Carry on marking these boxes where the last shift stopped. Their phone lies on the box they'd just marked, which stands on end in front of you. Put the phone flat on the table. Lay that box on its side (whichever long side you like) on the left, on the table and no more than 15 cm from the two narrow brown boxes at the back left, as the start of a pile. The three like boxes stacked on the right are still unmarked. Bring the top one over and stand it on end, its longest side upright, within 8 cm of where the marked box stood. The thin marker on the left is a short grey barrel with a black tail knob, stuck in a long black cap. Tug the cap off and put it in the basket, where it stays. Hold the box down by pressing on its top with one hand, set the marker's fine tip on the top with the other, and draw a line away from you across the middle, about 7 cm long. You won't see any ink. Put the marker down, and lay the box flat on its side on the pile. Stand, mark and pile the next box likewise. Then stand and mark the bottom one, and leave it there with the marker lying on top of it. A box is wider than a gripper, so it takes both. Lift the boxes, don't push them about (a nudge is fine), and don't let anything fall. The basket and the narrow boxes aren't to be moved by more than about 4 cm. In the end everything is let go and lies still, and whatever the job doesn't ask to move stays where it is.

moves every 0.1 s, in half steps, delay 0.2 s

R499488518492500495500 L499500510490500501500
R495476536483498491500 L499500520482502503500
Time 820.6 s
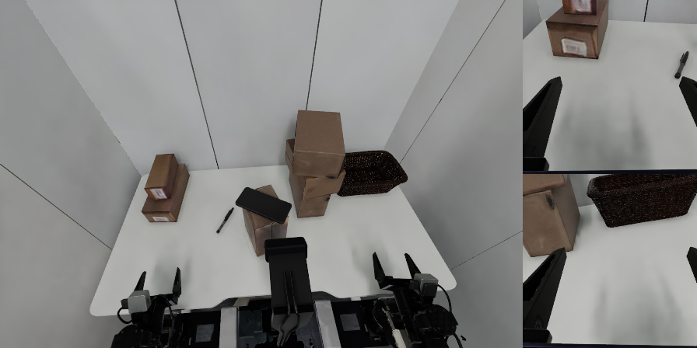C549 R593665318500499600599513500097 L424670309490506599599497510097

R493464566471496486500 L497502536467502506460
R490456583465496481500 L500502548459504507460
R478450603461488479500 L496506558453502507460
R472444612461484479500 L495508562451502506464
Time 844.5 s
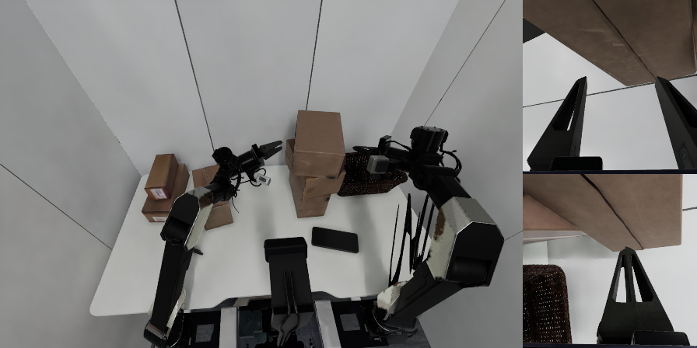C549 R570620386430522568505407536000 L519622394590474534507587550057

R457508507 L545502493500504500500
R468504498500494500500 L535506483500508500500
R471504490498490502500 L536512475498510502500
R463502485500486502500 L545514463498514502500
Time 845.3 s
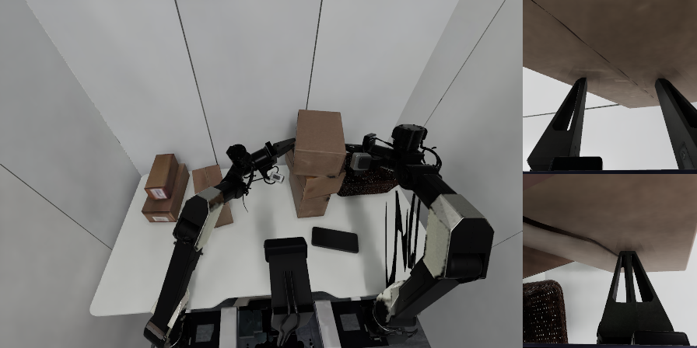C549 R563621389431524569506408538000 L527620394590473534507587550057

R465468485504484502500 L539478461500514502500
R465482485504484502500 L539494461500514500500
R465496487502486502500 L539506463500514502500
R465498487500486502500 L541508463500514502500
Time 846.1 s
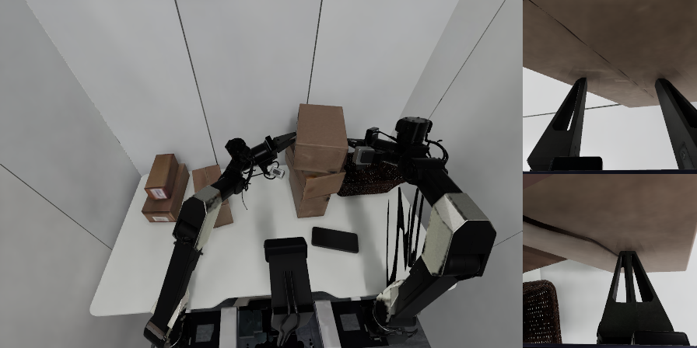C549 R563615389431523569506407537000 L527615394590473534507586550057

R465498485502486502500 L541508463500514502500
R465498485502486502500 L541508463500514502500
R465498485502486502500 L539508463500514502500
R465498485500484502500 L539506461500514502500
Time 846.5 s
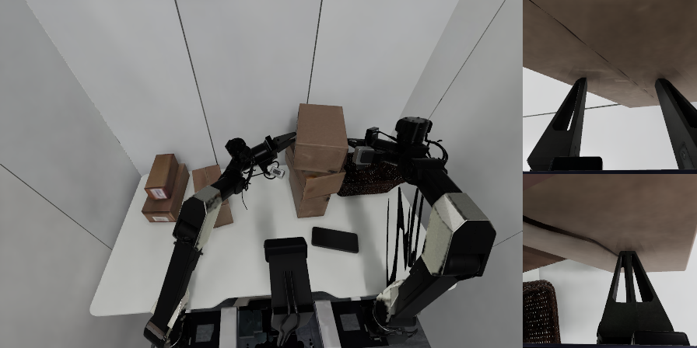C549 R563616389431523569506407537000 L527615394590473534507586550057

R465496485500484502500 L539506461500514502500
R453486480502484502500 L527498456496514502500
R444480474502484502500 L514488451494512502500
R405464455502480502500 L471472432484508505500
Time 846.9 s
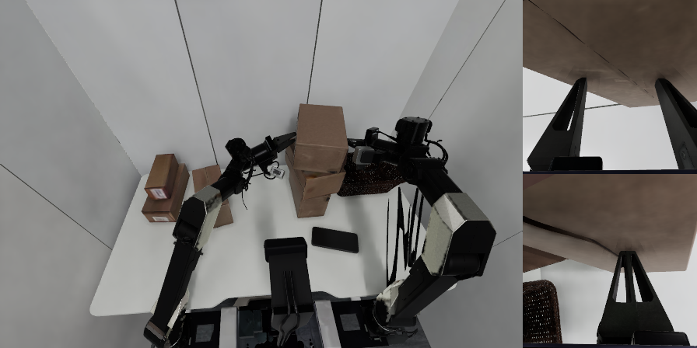C549 R563616389431524569506408538000 L526615394590473534507587549057

R372452438502476502500 L436458415476506504500
R349444425506472504500 L411448403472502504500
R348448420506472504500 L407450401470502504500
R352470417502470502500 L407468399462502503500
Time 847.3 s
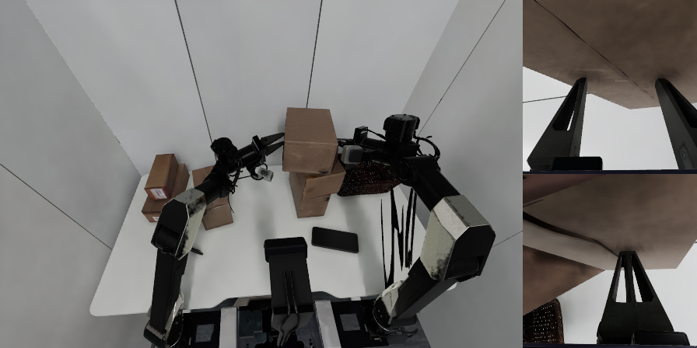C549 R548610383429524566505408539000 L511610386589481542504594535057

R354482415500470502500 L407484401456500503500
R374510418496474504500 L425510404450502502500
R394530422494476504500 L442530411448502502500
R425570430492478501500 L474570424444504502500
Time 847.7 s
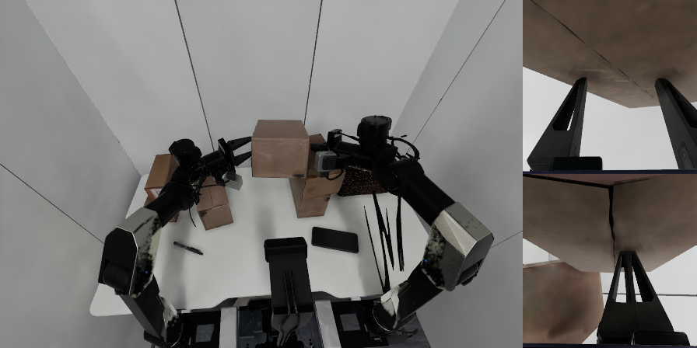C549 R525608369423525559502409541000 L488608370585499552501600500057

R445592436490480503500 L491594431440506502500
R462610439486482501500 L509614438438508499500
R470616442488484501500 L514620441438508497500
R472612442488484503500 L516620441438508497500
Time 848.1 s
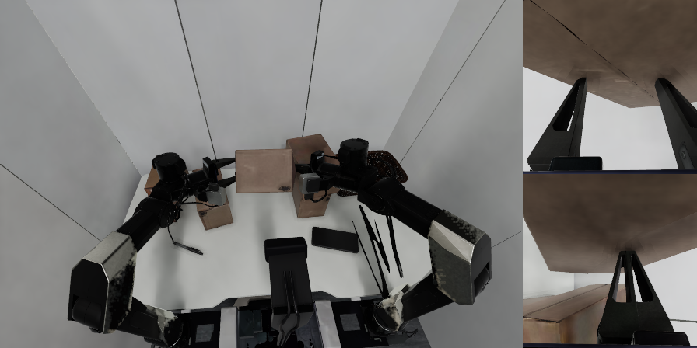C549 R519626361421530553500413549000 L482627360583521551502591459057

R472610442488484503500 L516614441438508497500
R470610444488484503500 L512614441440508496500
R468612441490484503500 L510618441440508496500
R469600454492484503500 L512604453456510495500
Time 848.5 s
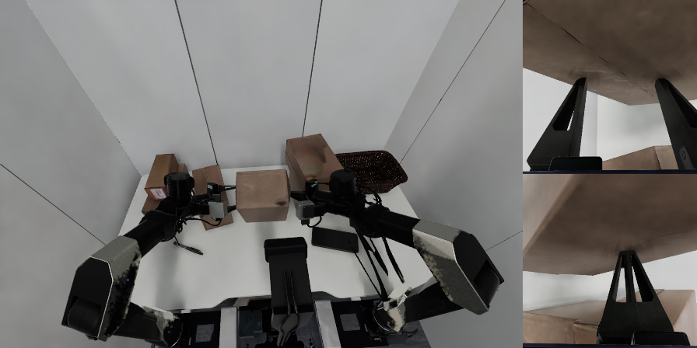C549 R518646355420534549499417556000 L481648353583537542505569428057

R473584464496484504500 L515590465472510494500
R476550474500486504500 L516556477486510495500
R476530478502488504500 L517536481494510496500
R477510482504490506500 L517516485500510494500
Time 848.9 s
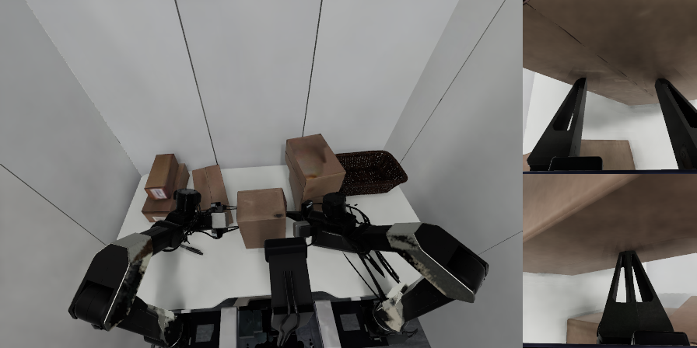C549 R517666351419537545497420560000 L480668348583546533506551414057

R477506482502488504500 L517510485500510494500
R477498482502488504500 L517502487498510496500
R477494482502488504500 L517500487498508496500
R477492482502488504500 L517498487498508496500
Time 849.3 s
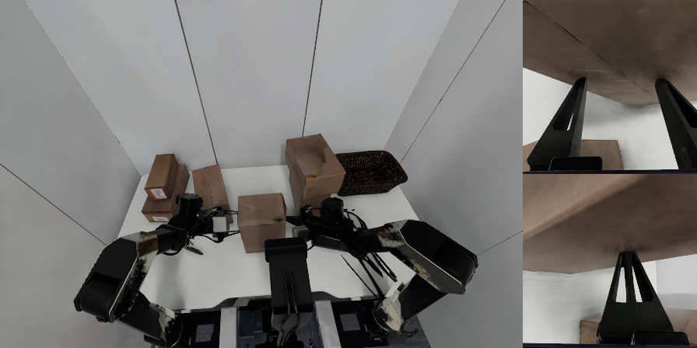C549 R517668351419537546497420560000 L480670348583545533506551414057

R477492480502488506500 L517498487500510496500
R477492480502488506500 L517498487500508496500
R477492482502488504500 L517498485498508496500
R477492482502488504500 L517496487498508496500
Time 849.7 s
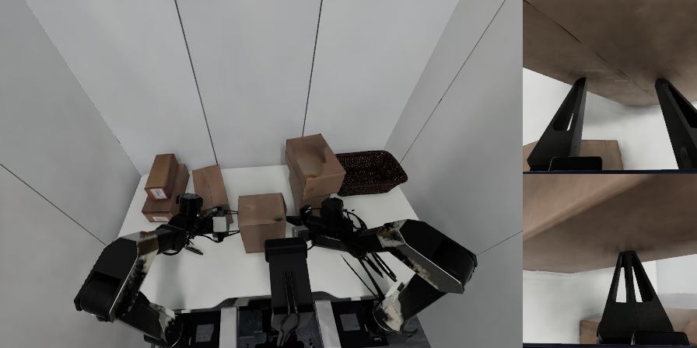C549 R517668351419537546498420560000 L480670348583545533506552415057

R475492480502488504500 L517496487498508496500
R475492480502488504500 L517498485498508498500
R493498487500492502500 L503502490498504498500
R508504497500496500500 L488506495498502500500
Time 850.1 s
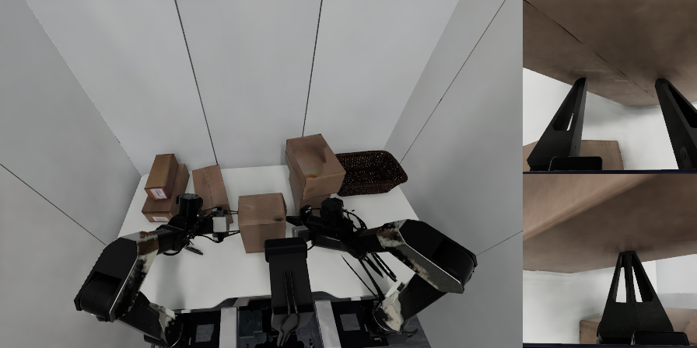C549 R517668351419537546498420560000 L480670348583545533506551414057

R517500493 L463500491492494499500
R526496496 L439492489486486499500
R531486492498500504500 L433490489476466498500
R533484492496502506500 L438492491466448497500
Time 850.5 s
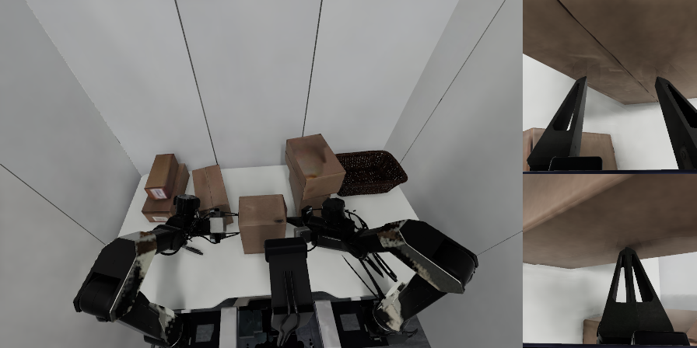C549 R519668350418537544497421561000 L475671346582547532508545411057

R531468492489506513540 L447498488464444495470
R527452492482508521540 L451502486466444493470
R521436490480508527531 L453506488467444491483
R517428489480508531511 L455508489467444489500
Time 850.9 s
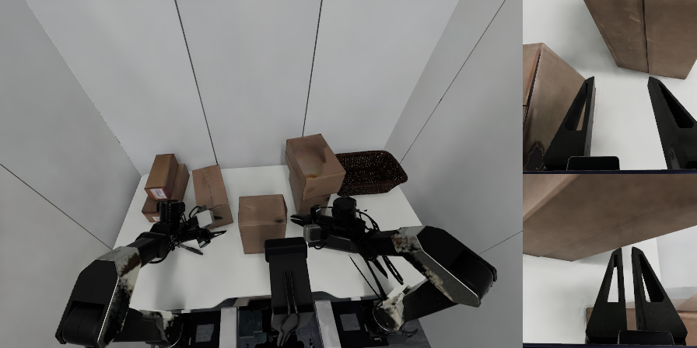C549 R525661348416532543508428569035 L462671345566556550549517415029

R511428487480506533500 L454510493469442492500
R507432486478506532500 L454510493469442492500
R497436488476506530500 L458510493469444492500
R489438487476506528500 L458512495469444492500
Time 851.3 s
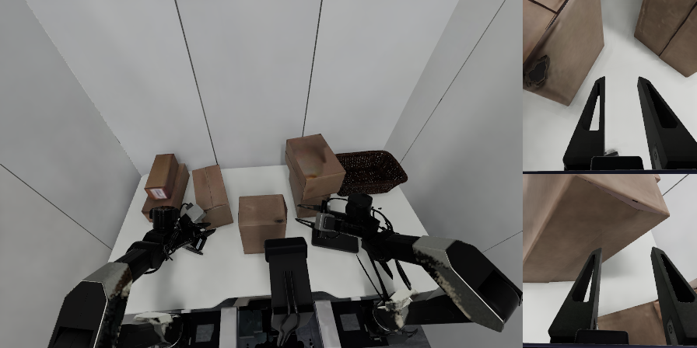C549 R527650346412522543524444579041 L454673344549565558578497438028

R477444486476506528500 L462510497470442494500
R467448485476506528500 L462512495468442494500
R453454482478504530500 L466514495470444494500
R445456482476504530500 L464516497470442496500
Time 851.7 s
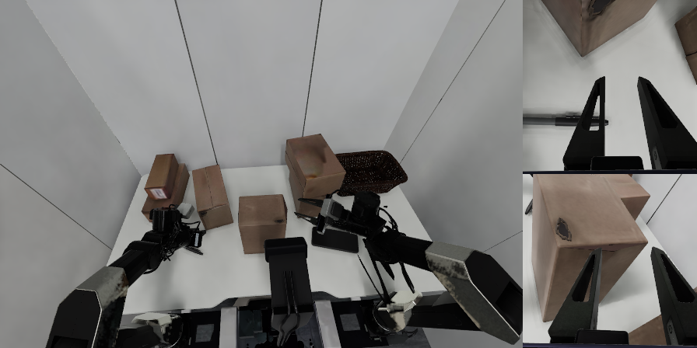C549 R522637344411510545541471586041 L444677343524578557597481485028

R443468482476502526500 L468520496468442496500
R445472482478500522500 L468520496468442494500
R455480485483500519500 L468520496468442494500
R463482487487500515500 L466520497468442494500
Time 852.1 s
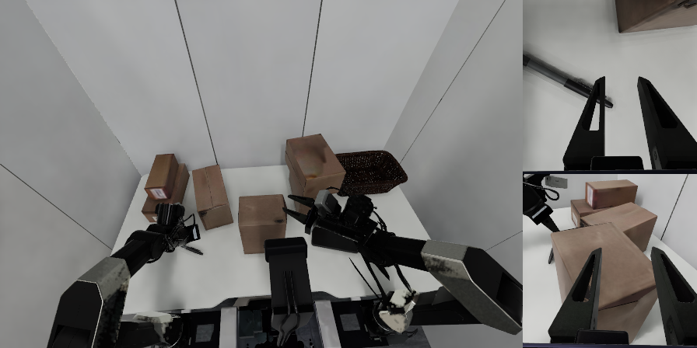C549 R514631341412503547547492588041 L438680342507588547594478527028

R471488490491500511500 L466522499468442494500
R477488492493500510500 L464524497468440494500
R486494495496500506500 L464526497467440491500
R492498497 L464526495467438491500
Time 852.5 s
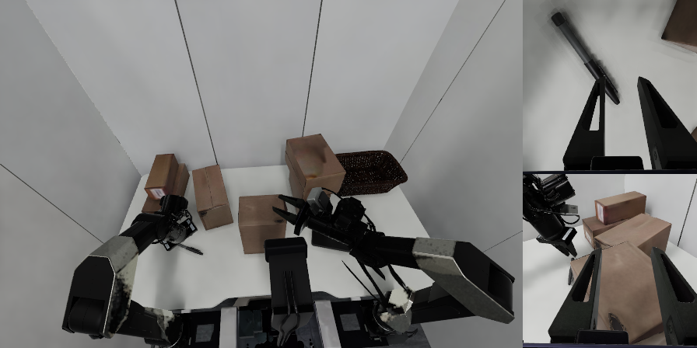C549 R508628340412498548548504588041 L431684341497596527572484567028

L470532496470446494500
L476540496474456494500
L486544497484474497500
L492546499492488499500
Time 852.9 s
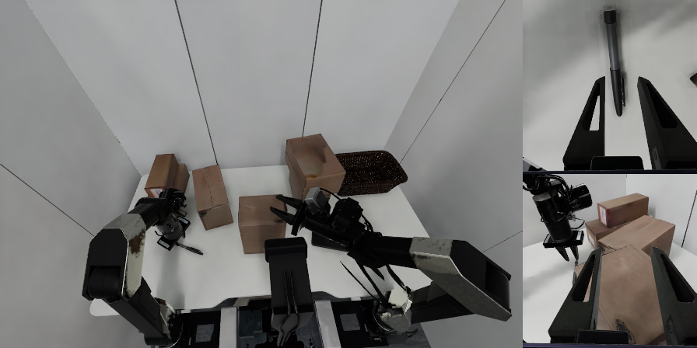C549 R507628339412498548547505588041 L425691340495600504539498592028

L498528496
L500512494
L500502498
hold
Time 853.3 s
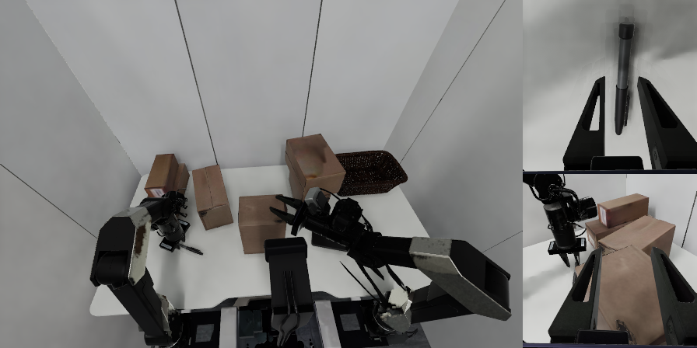C549 R507628339412498548547505588041 L424695340495600502536500593028

hold
L498506502
L498510504
L498514504
L496516504500502500500
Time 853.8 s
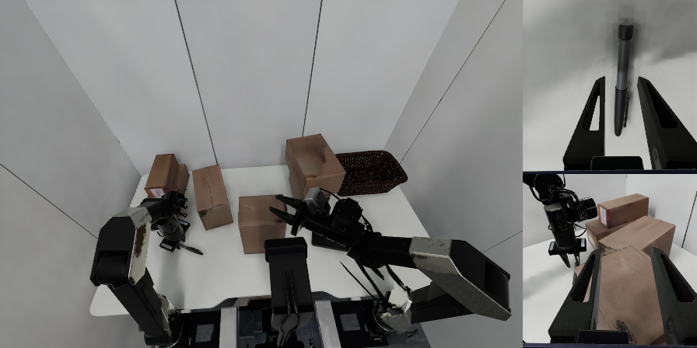C549 R507628339412498548547505588041 L424696340495600502536500593028

L496516504
L496516502
L498516502
L498516500
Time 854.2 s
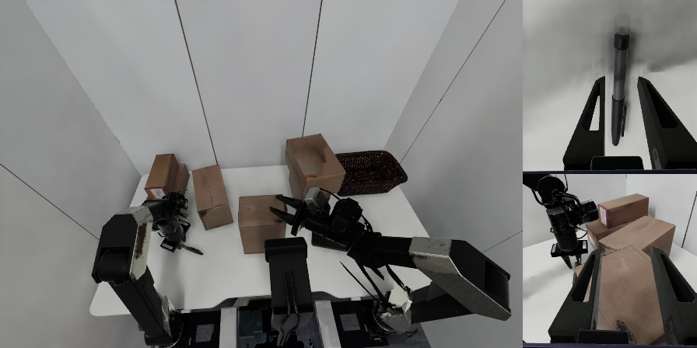C549 R507628339412498548547505588041 L424698341495600503536499593028

L500512498
L500512496
L500516498
L500514498
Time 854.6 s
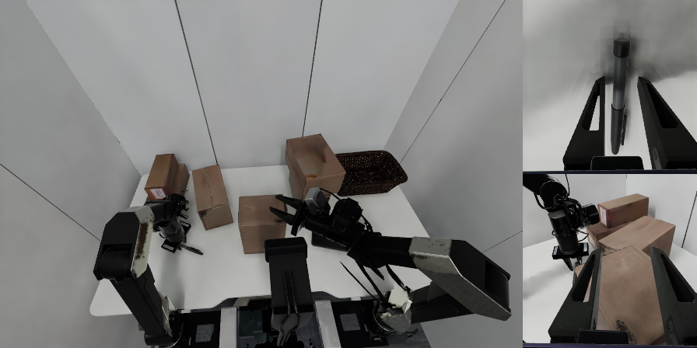C549 R507628339412498548547505588041 L424700341495600503536499593028

L500500500
L500500500500500500500
hold
hold
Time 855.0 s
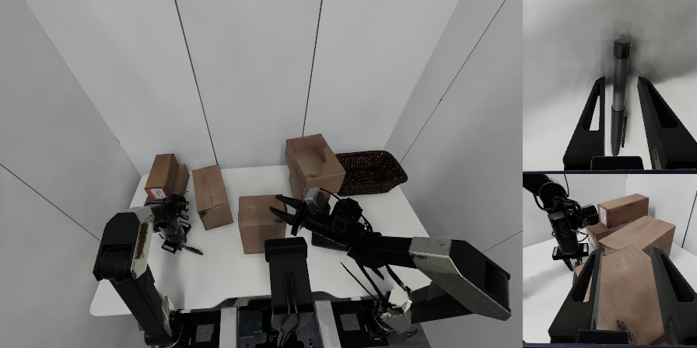C549 R507628339412498548547505588041 L424701341495600503536499593028

hold
L500500498
L498500498496500500500
L498500498496500500471
L498500500498500500471
L500500500500500500486
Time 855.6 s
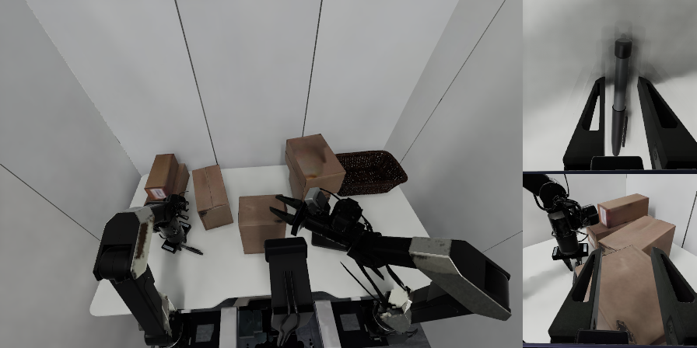C549 R507628339412498548547505588041 L424701341495600502536500593014

L500500500498500500492
L500498500500500500492
L500500500500500500492
R498500502 L502478500502502502492
R496500506 L504454502504506502492
R496498506 L525420510524524506492
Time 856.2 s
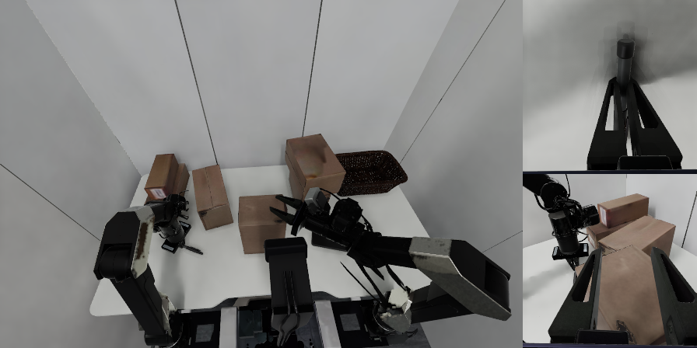C549 R507628339412498548547505588041 L424700341495600501536501593008

R494498506 L545394515543540509492
R496498506 L557384510556550508492
R496500506 L558388506558550508492
R496500506 L560392498556548508492
